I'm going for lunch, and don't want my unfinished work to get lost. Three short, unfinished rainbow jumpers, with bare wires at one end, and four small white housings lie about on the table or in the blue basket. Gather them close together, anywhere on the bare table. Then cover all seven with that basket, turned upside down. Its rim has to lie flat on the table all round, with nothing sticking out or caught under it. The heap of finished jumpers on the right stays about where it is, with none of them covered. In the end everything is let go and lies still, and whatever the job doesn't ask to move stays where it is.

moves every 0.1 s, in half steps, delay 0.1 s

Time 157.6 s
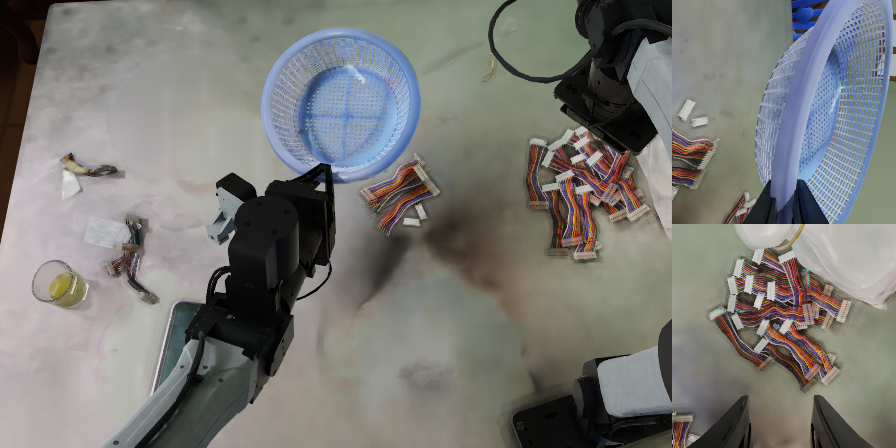C568 R558677338516597517572500430031 L480682333524539589507408538009

L580490545514518500500
L558496531508514501500
L560498530508514499500
L569492535512516498500
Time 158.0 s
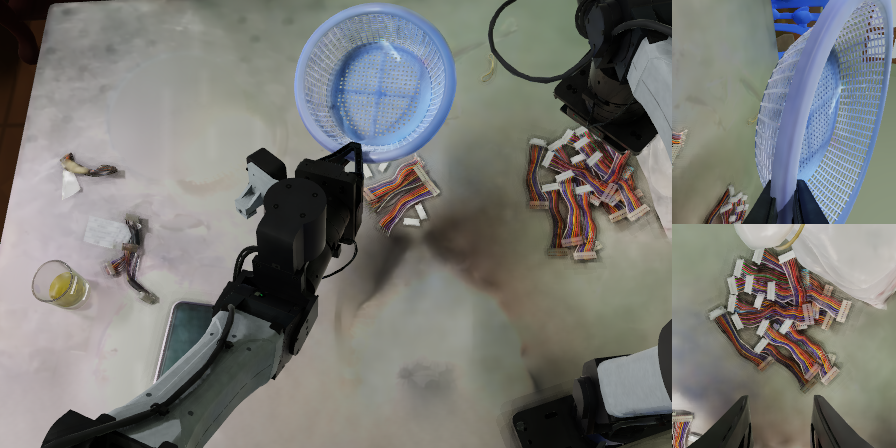C568 R558677338516597517572500430031 L489681340530533589509406532009

L587492542514522498500
L562500528508518501500
L536502514517520535500
L519500505532524568500
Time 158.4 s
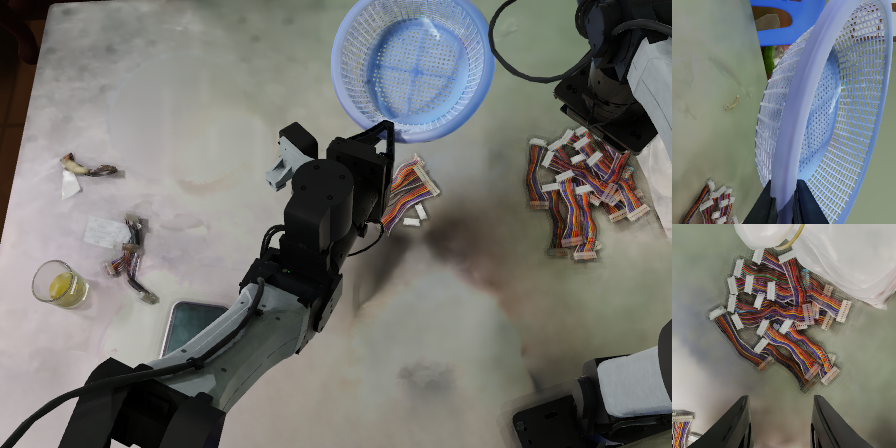C568 R558677338516597517572500430031 L498679345538528588514404524009

L516500502547534600500
L514504502556540624500
L514504502562544637500
L514504502565544644500
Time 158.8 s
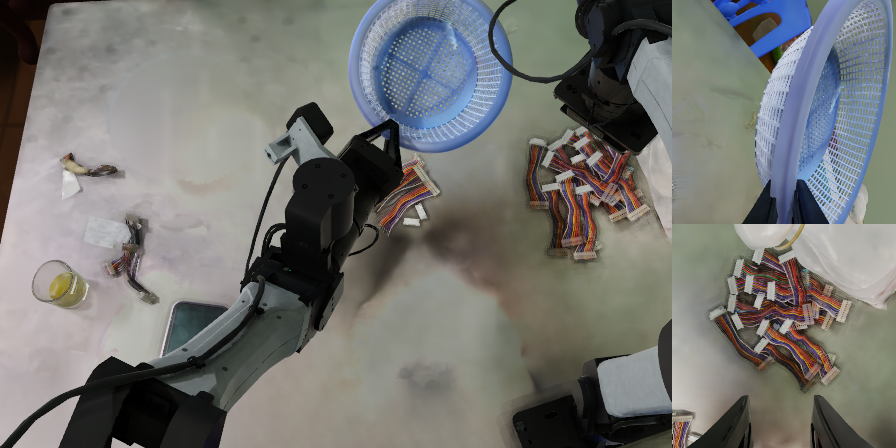C568 R558677338516597517572500430031 L498679345538528588563423497009

L514504502564546646500
L512504502566546646500
L512504504566546646500
L512504504566546648500
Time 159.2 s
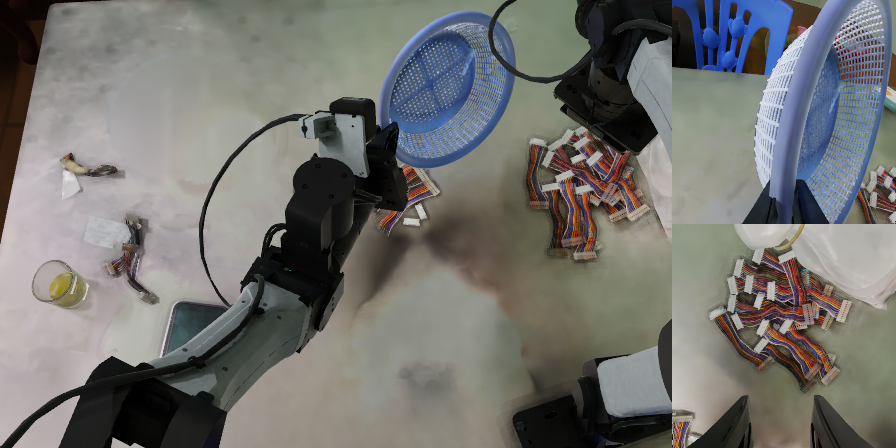C568 R558677338516597517572500430031 L499678345538528588592488464009

L512504504566546648500
L512504504566546648500
L512504504566546646500
L512504504566546646500
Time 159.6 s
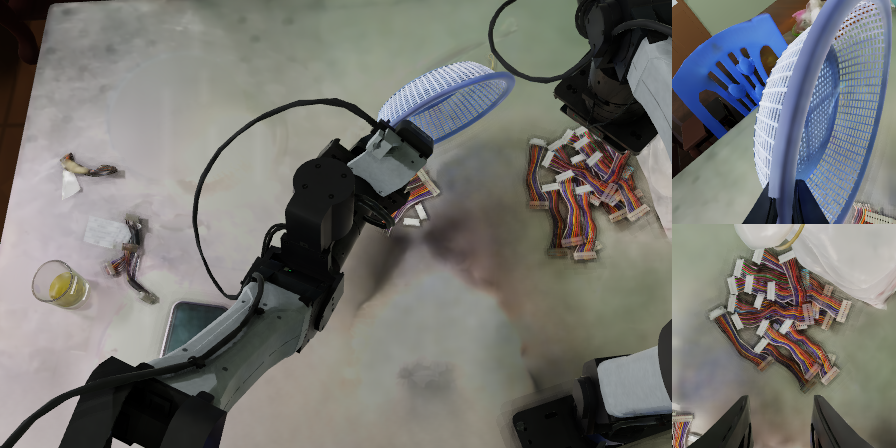C568 R558677338516597517572500430031 L499678345538528588563562453009

L512504504563544641500
L512504504560542635500
L510522500542530594500
L509538495526518557500
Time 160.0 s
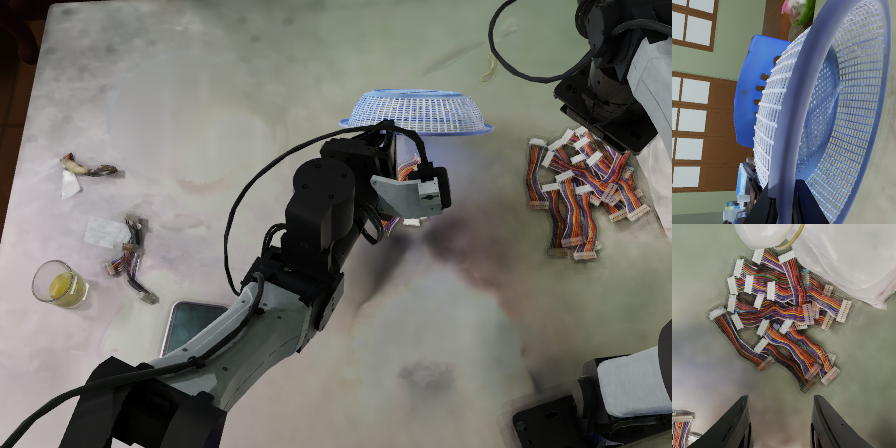C568 R558677338516597517572500430031 L500678345538527589501595470009

L502550484510510528507
L496564471498506516500
L493564465495504509514
L494556463493502505500
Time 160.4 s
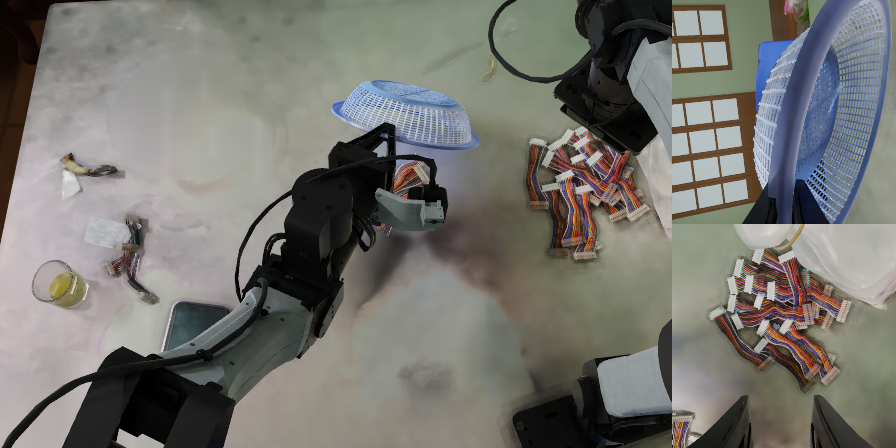C568 R558677338516597517572500430031 L499681343538524589490597478015

L490564458491502503500
L487568451492502501495
L487570451492502501504
L489572452491502503500
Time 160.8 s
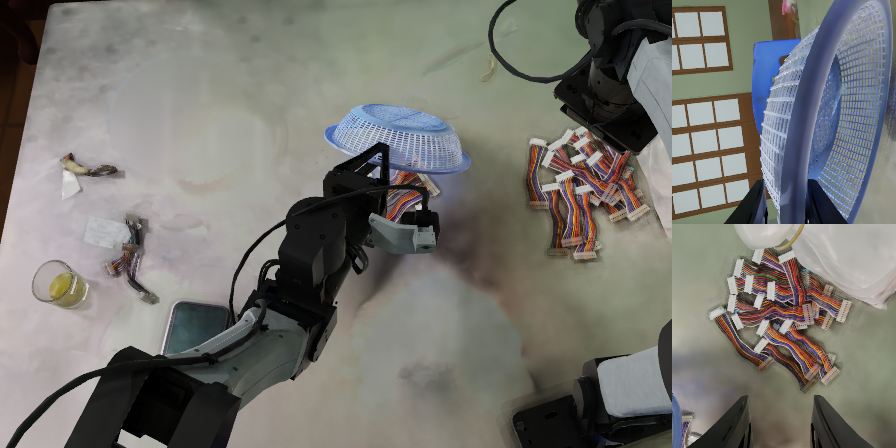C568 R558677338516597517572500430031 L497686338538524589489597478022

L493562465490502502500
L495566467490502502507
L496562471492502501507
L495566469490502502500
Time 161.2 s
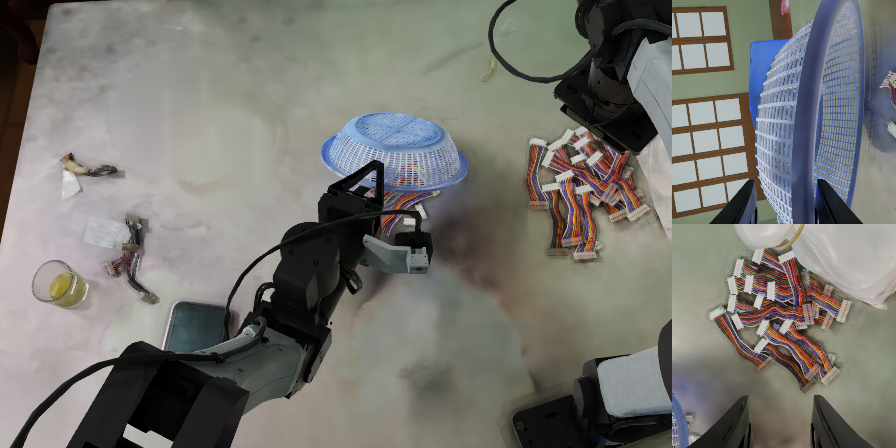C568 R558677338516597517572500430031 L495690334538523590490597480032

L496560473488502502500
L498550475490502502509
L499546478492502501509
L499550478490502500500
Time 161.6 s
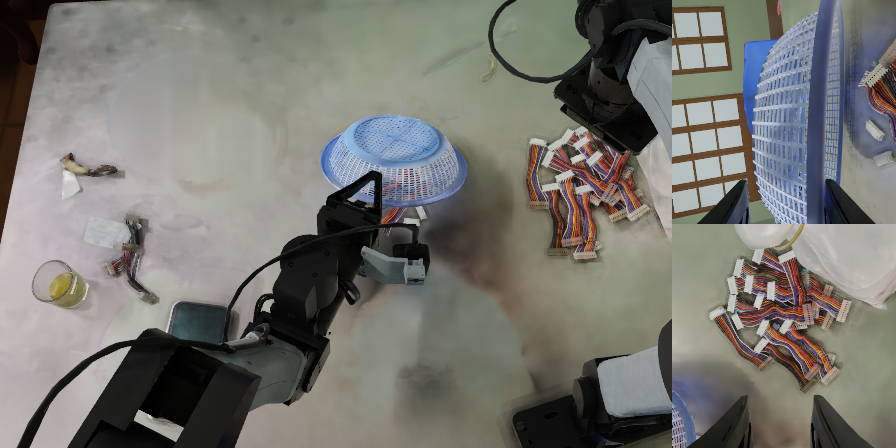C568 R558677338516597517572500430031 L495694333538523590489597479041

L500554476490502502500
L498552475490502502500
L498550475490502502500
L499544478490502500500
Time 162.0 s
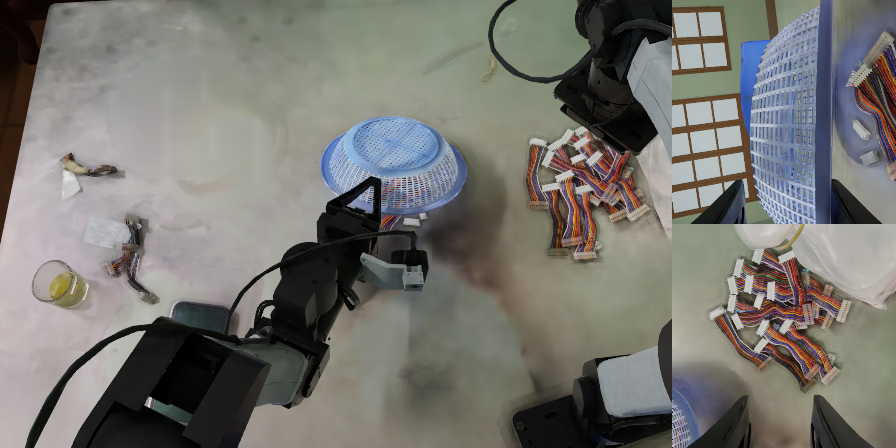C568 R558677338516597517572500430031 L494697332538524589489597478041

L501538480492502501500
L501532482492502501500
L501532482490502500500
L501532482490502500500
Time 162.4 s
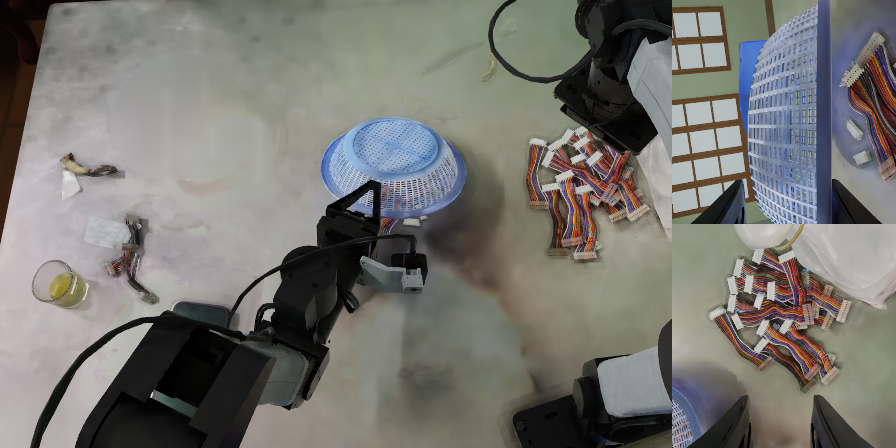C568 R558677338516597517572500430031 L494698332538524589489597479041

L501532482490502500500
L502526484492502501500
L504514490
L503506496
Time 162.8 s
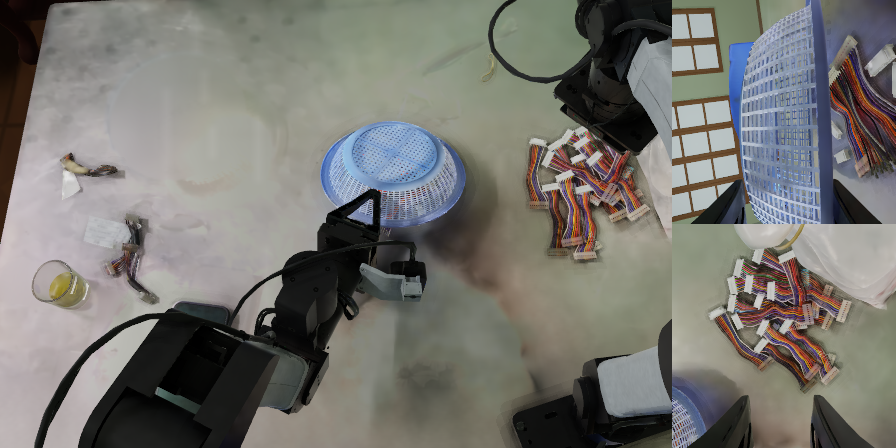C568 R558677338516597517572500430031 L494701330538528588488596475041

L500504498
hold
hold
hold
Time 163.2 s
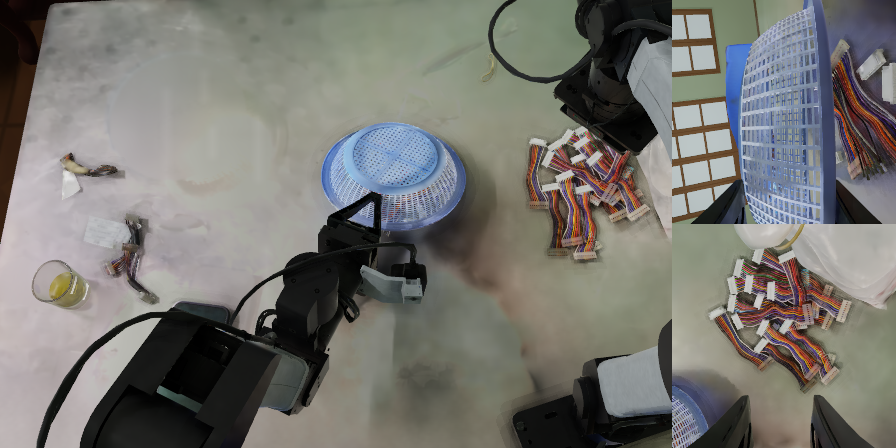C568 R558677338516597517572500430031 L494702329538528588488596474041

hold
L505498495
L509500491
L510498487
L508496489
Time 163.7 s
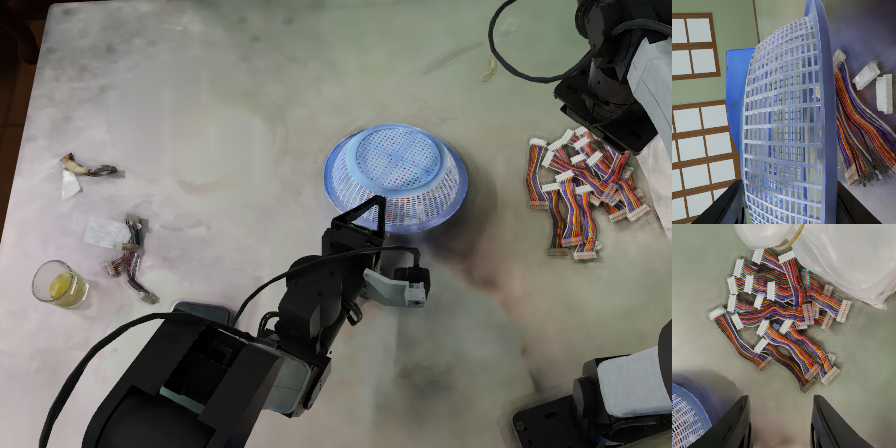C568 R558677338516597517572500430031 L496703328541529587488596474041

L502490498495496503511
L497482508491494507511
L496466514491494507512
L502442525498494502508
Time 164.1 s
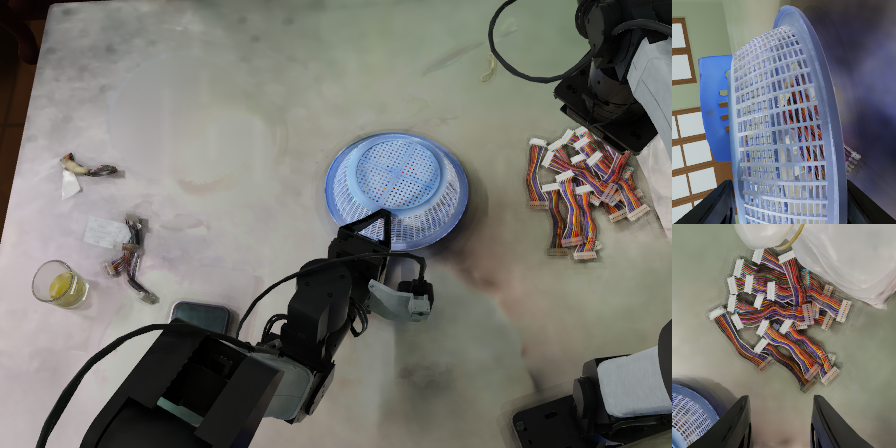C568 R558677338516597517572500430031 L496708324539542582482591462055

L504442527500494500511
L502452525498494502507
L501464518497496504509
L500468514498496502507
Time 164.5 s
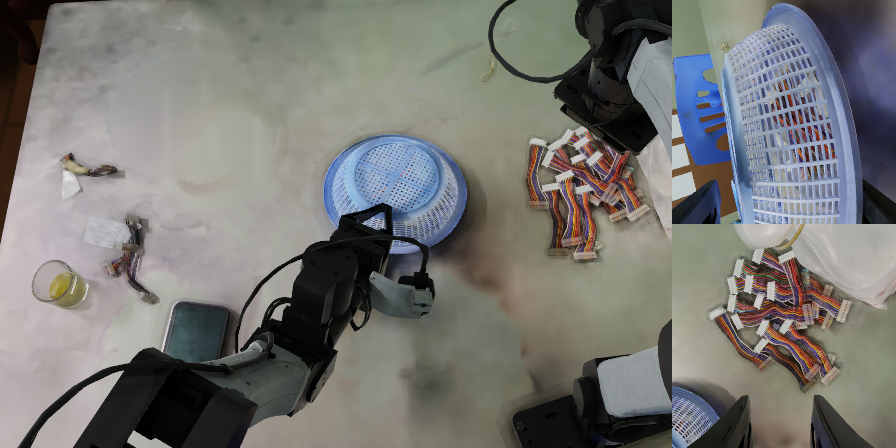C568 R558677338516597517572500430031 L496708324536551578479586454069

L498472512500496502507
L496474510502496500500
L497472508504496501500
L495472503506496499500
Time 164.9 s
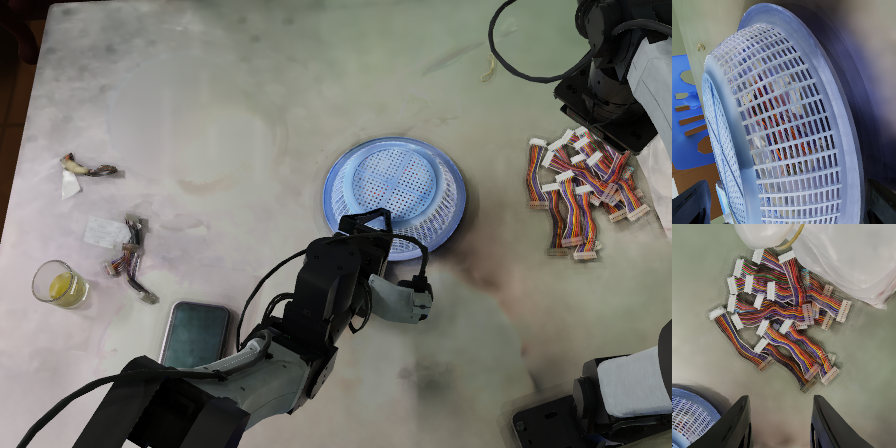C568 R558677338516597517572500430031 L495710322535557575477582448075

L494470499506496499500
L489474492506496501500
L481464477
L477454466
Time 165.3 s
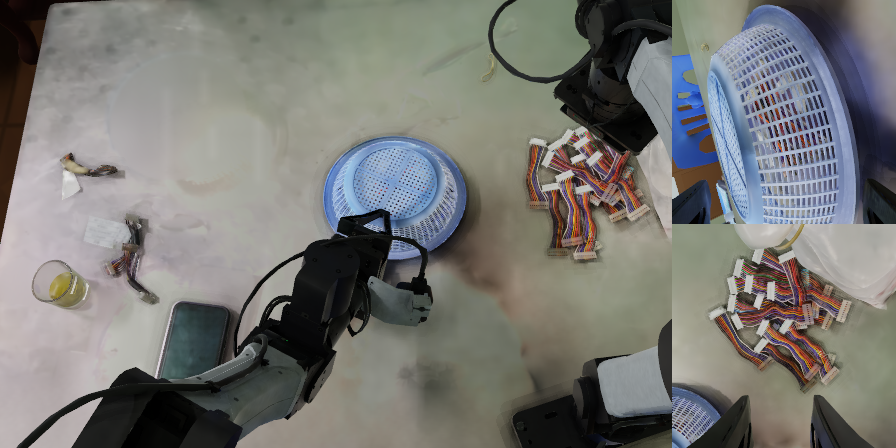C568 R558677338516597517572500430031 L494708320534557575477582448075

L477426466506496499500
L478410470506496499500
L481398477509496497500
L486388484510498498500
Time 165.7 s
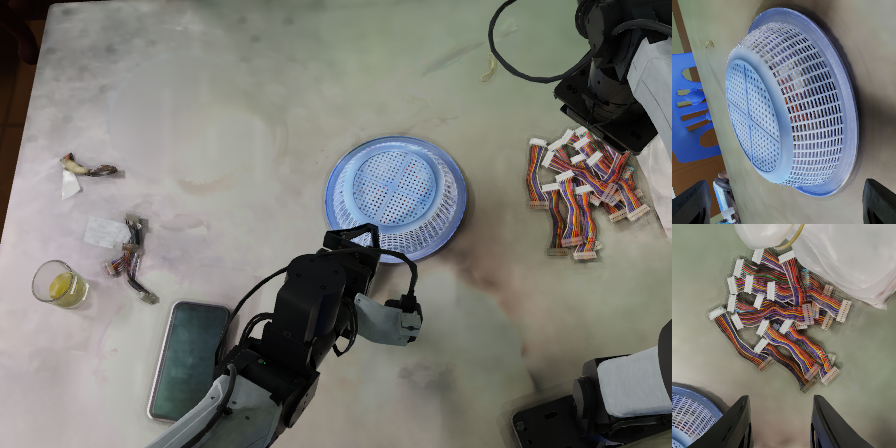C568 R558677338516597517572500430031 L490699312534559573476581446075

L494408501510498498500
L501424516515498494500
L503452519512496498500
L500466514508496499500
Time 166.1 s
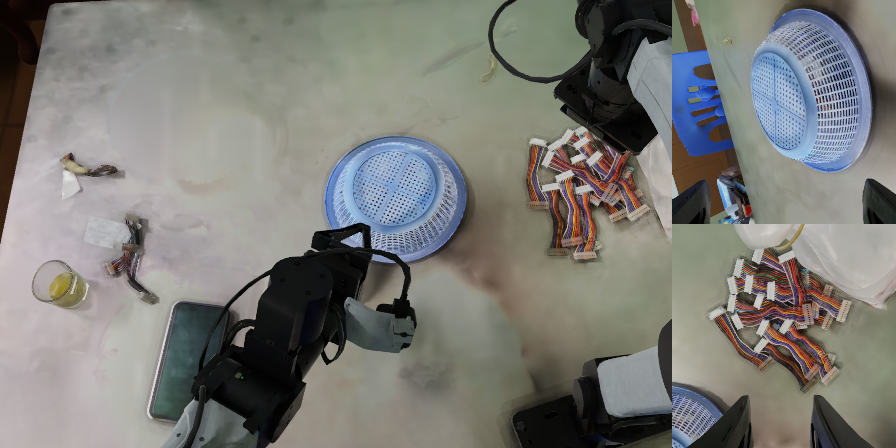C568 R558677338516597517572500430031 L490692310534558574476582447075

L500466514508496499500
L498466514508496499500
L498468512509498497500
L499478508506498499500
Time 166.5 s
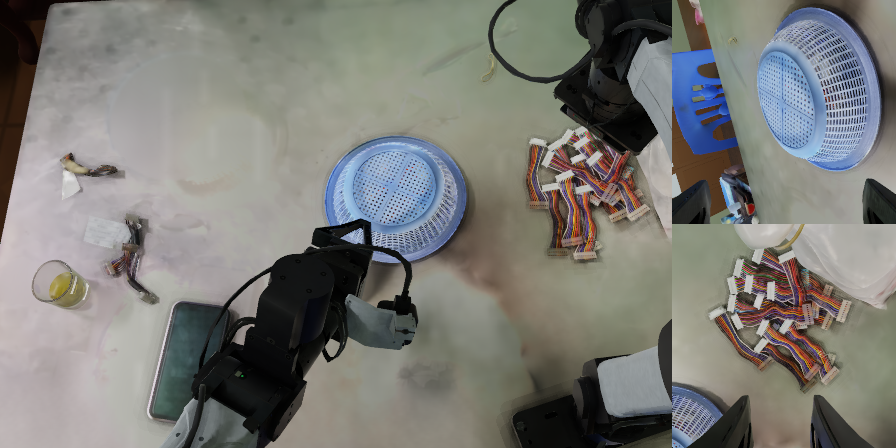C568 R558677338516597517572500430031 L490689311534556576477583449075

L499488504
L497494504
hold
hold
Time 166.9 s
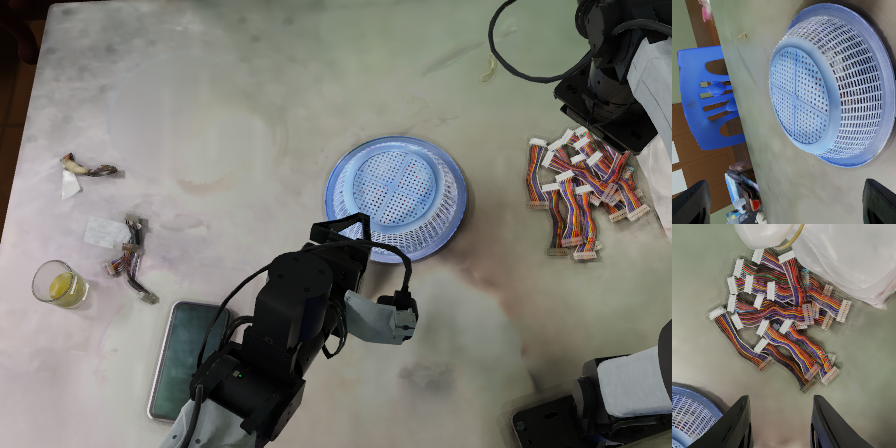C568 R558677338516597517572500430031 L490688312533555577478584450075

hold
hold
hold
hold
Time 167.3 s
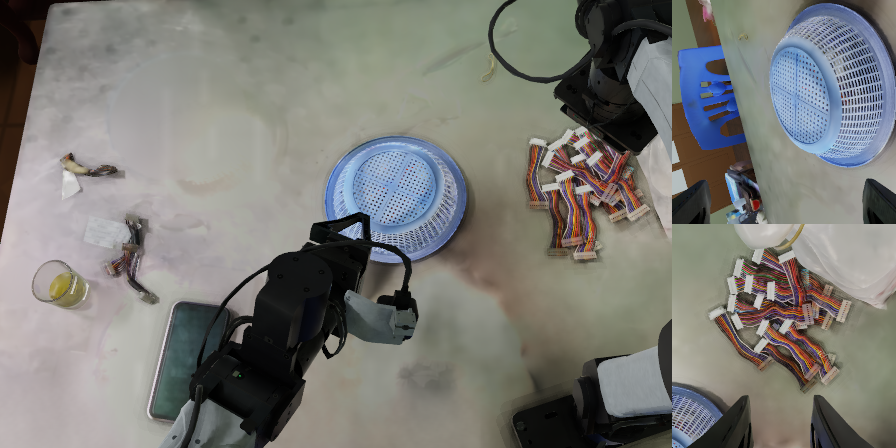C568 R558677338516597517572500430031 L490687312534555577478584450075

hold
hold
hold
hold
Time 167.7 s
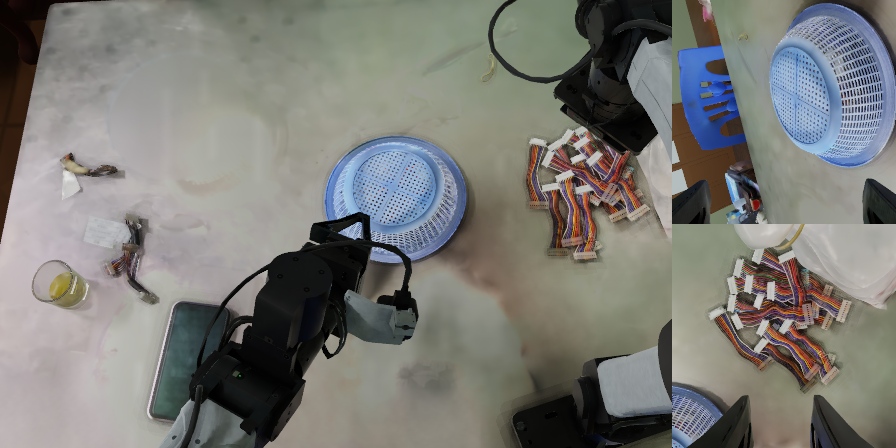C568 R558677338516597517572500430031 L490687312533555577478584450075

hold
hold
hold
hold
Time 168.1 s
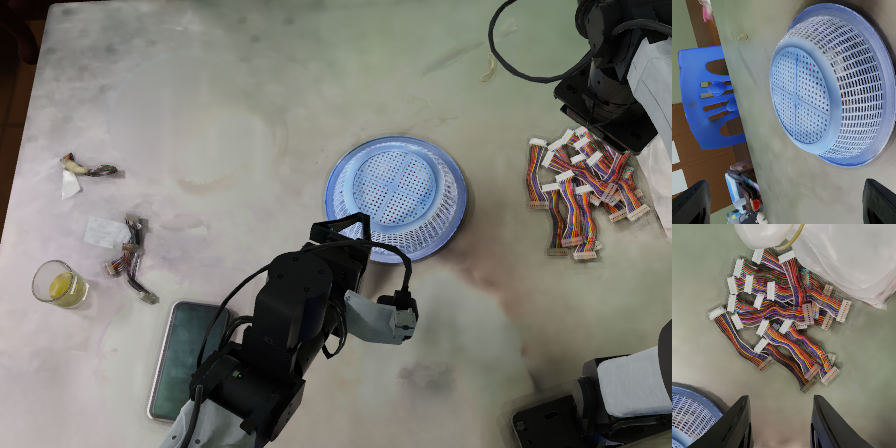C568 R558677338516597517572500430031 L490687312533555577478584450075

done
